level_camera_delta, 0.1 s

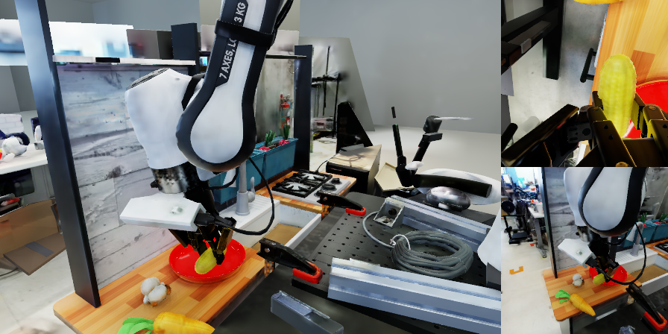R -74 337 520, 22 96 16, -90 14 40, 29. Camera 440, 0 29 96, 100 0 0

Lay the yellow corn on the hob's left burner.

R501500502500501500471
